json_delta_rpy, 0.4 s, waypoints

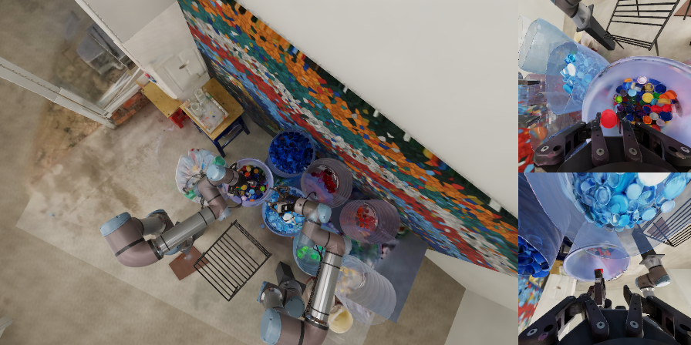R 490 8 361, -9 80 -59, -100 -8 5, 61. L 509 113 268, 11 -54 -83, -17 81 -56, 34. Camera 476 56 1569, 8 4 -100, 43 -90 0

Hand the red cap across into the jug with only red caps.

{"right": {"position": {"x": 11.8, "y": 30.9, "z": -2.3}, "rotation": {"roll": 3.4, "pitch": -0.8, "yaw": 3.1}, "grip": 0.69}, "left": {"position": {"x": 0.7, "y": 4.2, "z": 37.5}, "rotation": {"roll": -10.2, "pitch": -2.3, "yaw": -0.3}, "grip": 0.00}}
